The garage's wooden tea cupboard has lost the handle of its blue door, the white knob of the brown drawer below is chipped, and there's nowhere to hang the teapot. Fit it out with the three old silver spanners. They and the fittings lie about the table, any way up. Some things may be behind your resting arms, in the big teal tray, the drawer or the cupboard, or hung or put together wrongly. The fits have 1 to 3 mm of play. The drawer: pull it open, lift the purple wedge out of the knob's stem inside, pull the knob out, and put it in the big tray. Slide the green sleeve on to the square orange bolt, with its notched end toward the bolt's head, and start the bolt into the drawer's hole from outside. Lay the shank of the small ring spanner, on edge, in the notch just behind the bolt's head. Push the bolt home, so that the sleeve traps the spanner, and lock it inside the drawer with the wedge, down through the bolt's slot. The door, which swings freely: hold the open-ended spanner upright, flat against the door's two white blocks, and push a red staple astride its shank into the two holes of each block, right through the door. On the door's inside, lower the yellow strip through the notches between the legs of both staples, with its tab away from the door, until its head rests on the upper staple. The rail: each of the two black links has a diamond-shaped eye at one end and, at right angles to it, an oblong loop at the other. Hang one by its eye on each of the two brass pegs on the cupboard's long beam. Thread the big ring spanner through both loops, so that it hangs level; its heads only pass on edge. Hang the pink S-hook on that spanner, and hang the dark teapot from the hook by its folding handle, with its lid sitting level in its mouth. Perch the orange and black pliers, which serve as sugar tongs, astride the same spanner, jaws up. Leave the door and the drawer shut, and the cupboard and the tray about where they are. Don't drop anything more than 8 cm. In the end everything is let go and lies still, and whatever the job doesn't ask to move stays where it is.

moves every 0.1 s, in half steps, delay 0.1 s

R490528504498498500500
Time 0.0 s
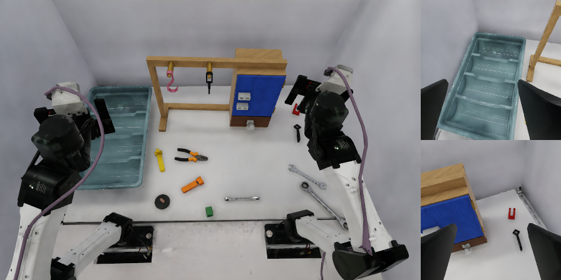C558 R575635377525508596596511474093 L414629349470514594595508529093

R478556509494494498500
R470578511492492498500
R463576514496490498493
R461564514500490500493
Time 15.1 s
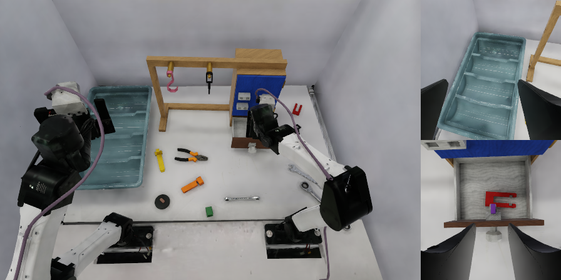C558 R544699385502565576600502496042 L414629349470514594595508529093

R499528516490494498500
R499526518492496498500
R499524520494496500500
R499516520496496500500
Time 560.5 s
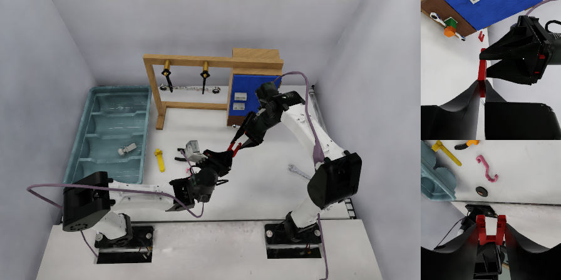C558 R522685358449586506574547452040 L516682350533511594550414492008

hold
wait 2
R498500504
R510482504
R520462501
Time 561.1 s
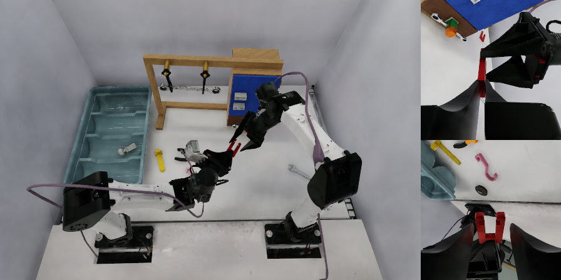C558 R522685358449586505574547452047 L516682350533511594551414492008

R540430498
R554406496
R546430494
R529464487
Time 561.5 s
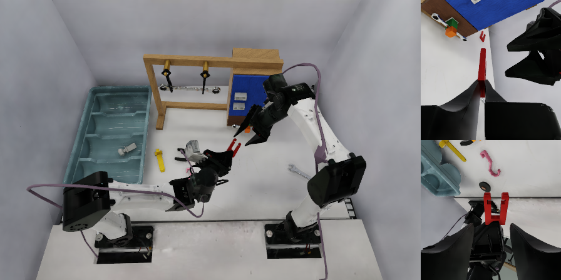C558 R526675359448585508573549451047 L516682350533511594551414492008

R513498483494494496500
R506504490496496496500
R504502498
hold
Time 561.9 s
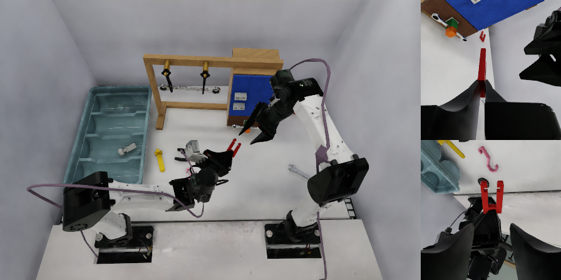C558 R529672357449586506573547450047 L516682350533511594551414492008

hold
hold
R526520503504488494500 L501500512502492492493
R548540502503478488500 L503500524501486484493
R566554503505472484500 L506498534501482478493
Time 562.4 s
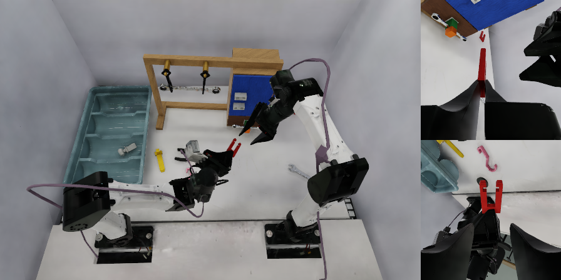C558 R530672357449586505575547453047 L516682350533511594550414492008

R580570500503468480500 L506498544503476472493
R584576496503464478500 L504486548505472468493
R580570494503464478500 L504474544506474464493
R582568494503462476500 L502472546506472462493
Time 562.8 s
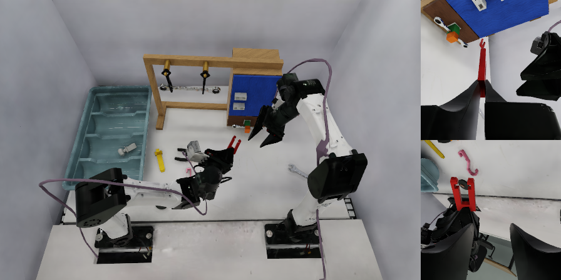C558 R539680358454589501583543464047 L517686355526509596544410497008

R586570494501460476500 L500474548506470462493
R576562494501464478500 L502476544506472466493
R580564492499460476500 L500482546506472464493
R584564492499456476500 L498484548506470462493
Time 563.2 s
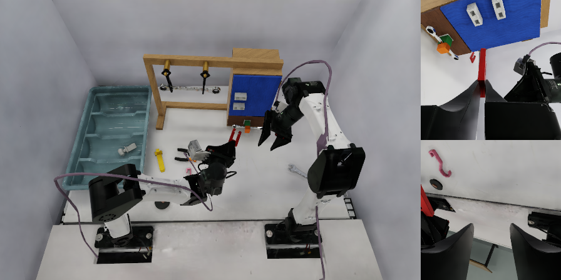C558 R549688358462592496591537479047 L518684361516505599531405499008

R572552491497464480500 L498484540505474468493
R578556490495462478500 L498486544504472466493
R582556490495456476500 L498486546504470464493
R588560488495450474500 L501488556504466458493
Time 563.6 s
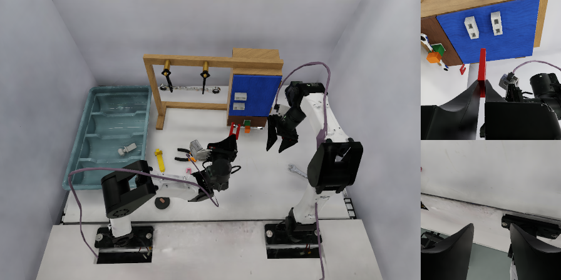C558 R558695359470595490595530496047 L519683368505502600518402501008

R594562490495448474500 L501496558504462458493
R592560490495446474495 L496500540503472468493
R590556494495444474495 L493502520501480482493
R586552496495444474500 L490506506500490492493
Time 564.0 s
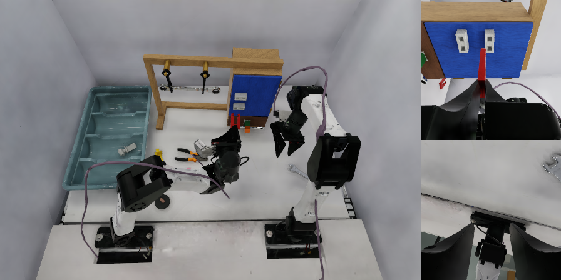C558 R569702358481597483596522517045 L520682375491500600499400500008

R582550496495444474500 L494506502500492498493
R580546494495444474500 L498506502
R578542494493444474500 L498506502
R574540495493444472500 L500506502
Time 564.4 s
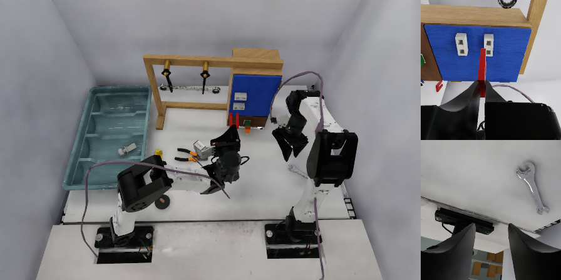C558 R577709358494598480590514541043 L519682376489500599496400500008

R572538497493446472500 L500506502
R564536495491446472500 L500506502
R560534497491446472500 L500506502
R552534498493450470500 L500506502
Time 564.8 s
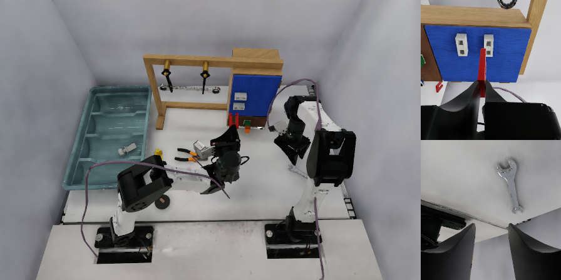C558 R585714357508597478579507561043 L519682376489500599496400500008

R544536496493452472500 L500506502
R534526498495464476500 L502506502
R528520501497476482500 L502504502
R524516503499486486500
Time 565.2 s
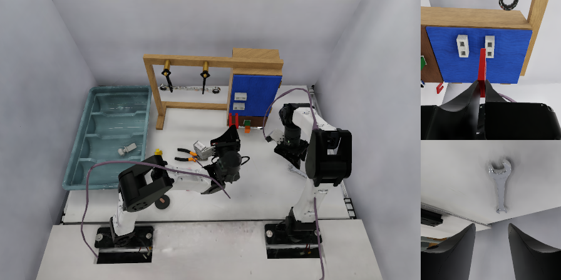C558 R589719356521595477565504576043 L519683376487500599497400500008

R520518497499490488500
R518520493498494490500
R518522491498494490500
R516522491498496490500
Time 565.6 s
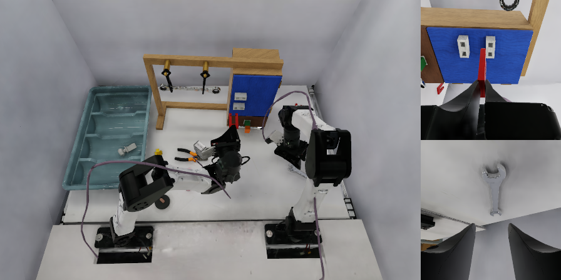C558 R590722357523595479563502578043 L519683376487500599497400500008

R518520491496496490500
R516514491496496490500
R516508491496496490500
R516506489496498490500
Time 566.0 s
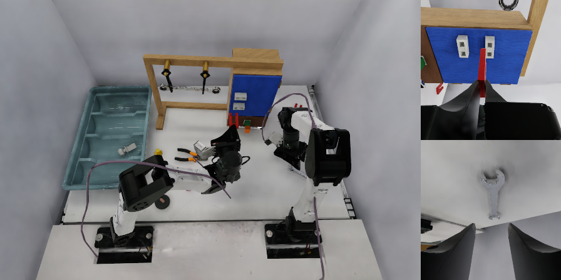C558 R591724357524595480562501579043 L519682376487500599497400500008

R514504489496498490500
R513504487494498492500
R513504487494498492500
R513502487494498492500
R513502487494498492500
R513504487494498492500
R513502487494498492500
R513502487494498492500
R513502487494498492500
R513502487494498492500
R513502487494498492500
R511504487496500492500
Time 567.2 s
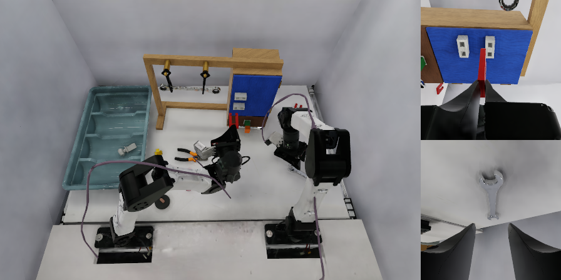C558 R591724358525595480561501579043 L519683376487500599497400500008

R509502488496500494500
R506500492
R504500498
hold
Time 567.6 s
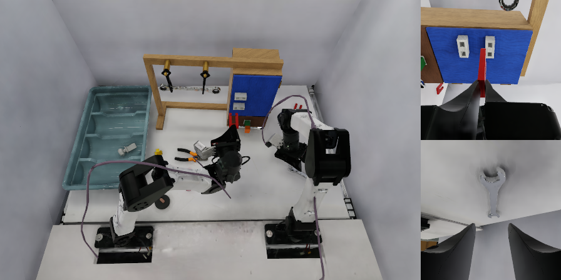C558 R592725356527594479561501580043 L519683376487500599497400500008

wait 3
R506516496500500498491
R508528494500500498491
R510538494500498498493
R508534500
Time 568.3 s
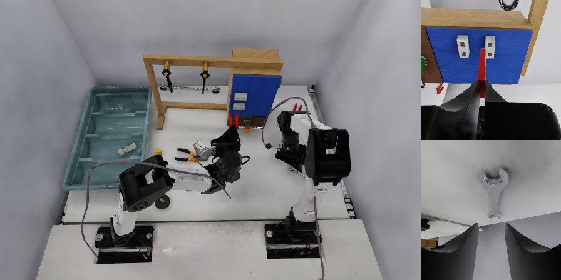C558 R593727355528593477560501580034 L519683376487500599497400500008

R508528506
R506522510
R506522508
R506522506
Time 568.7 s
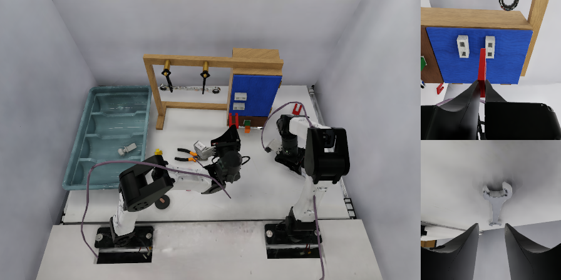C558 R593731354528593478560501580034 L519683376487500599497400500008

R506520504
R506518504
R506512506
R504508504
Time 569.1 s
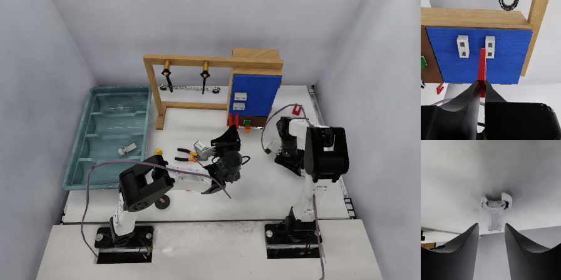C558 R594734354528593478560501580034 L519683376487500599497400500008

R504504504
R502502502
hold
hold
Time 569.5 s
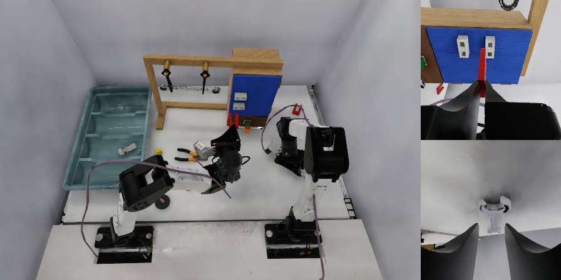C558 R594735354528593478559500580034 L519683376487500599497400500008

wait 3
R502506502
R504510502
R504516500
R504520500
R502516500
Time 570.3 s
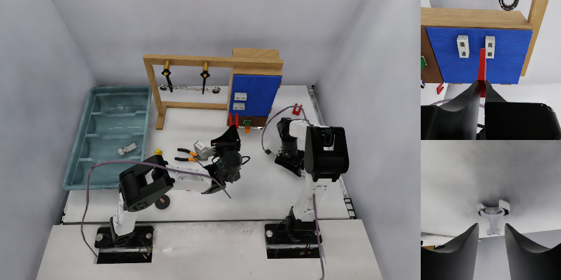C558 R594736354528594479560500580034 L519683376487500599497400500008

R500508502
R500502504
hold
hold
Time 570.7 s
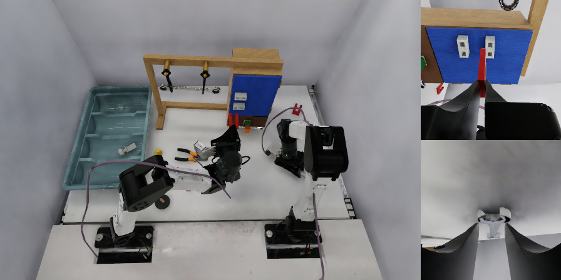C558 R595738354528593479560500580034 L519683376487500599497400500008

hold
R498500502
R496498504
R496498504
R498498504
R498498504
R498498504
R496498504
R498498506
R498498504
R498498504
R498496506
R498496506
R498496506
R498496506
R498496506
R498496506
R498496506
R498496504
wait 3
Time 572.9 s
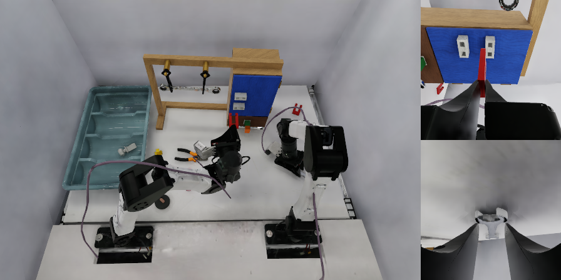C558 R595738355528594479560500580034 L519683376487500599497400500008

hold
R500500498500502500466
R500500500500502500466
R500500500500502500478
R500502500500502500488
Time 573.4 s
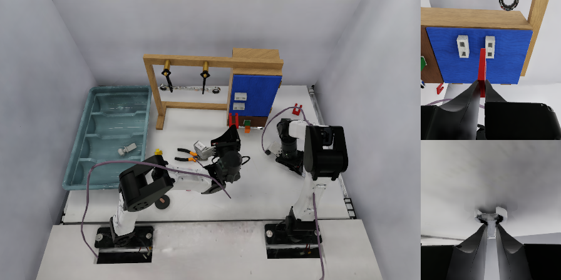C558 R595737355529593479560500580012 L519683376487500599497400500008

R498502500502502500489
R498502500502502500489
R498484500
R500466500
R498436500
R494412500504504502490
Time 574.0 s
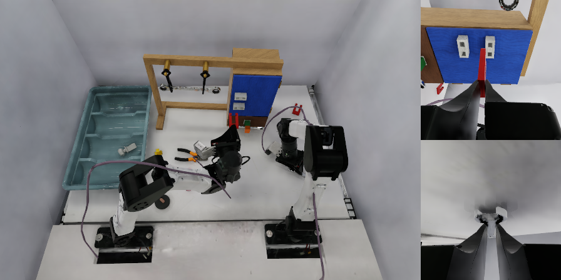C558 R595736355529593478560501580012 L519683376487500599497400500008

R478400509516508507490
R463400514527514513490
R443412519535520518490
R427422523539522524490
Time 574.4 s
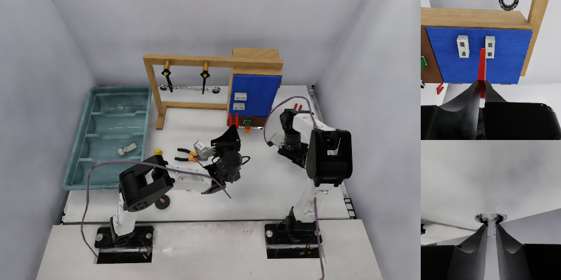C558 R593724358526595484562496578012 L519683376487500599497400500008

R417428530543524528490
R413430534545526530490
R414428538549526530490
R412428542551528530490
